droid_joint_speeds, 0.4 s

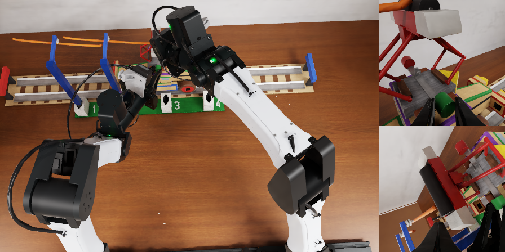R joints 32 120 116 -33 -6 85, 498 82 259, 62 52 -59, -46 -38 -81, 0. L joints -10 113 47 62 22 2, 486 97 165, 84 -54 -6, -54 -84 0, 19. Camera 29 22 899, 37 -1 -93, -4 -100 0

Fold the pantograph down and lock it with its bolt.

[0.00, 0.04, -0.21, 0.13, 0.00, 0.00, 1.00, 0.01, 0.00, 0.00, 0.00, 0.01, 0.00, 1.00]
